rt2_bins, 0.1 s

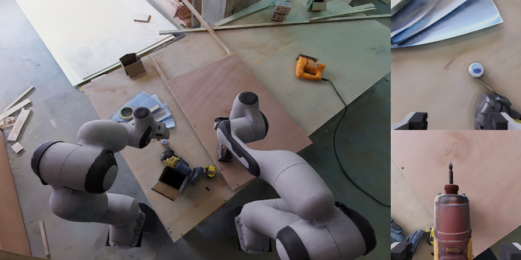R 358 -196 332, 1 -2 -100, -7 -100 2, 78. L 391 227 151, 2 -1 -100, 0 -100 1, 56. Camera -93 -6 1224, 45 0 -89, 3 -100 2

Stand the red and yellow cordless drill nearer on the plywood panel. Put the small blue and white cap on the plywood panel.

0 128 128 128 128 128 128 0 131 123 120 128 128 128 68
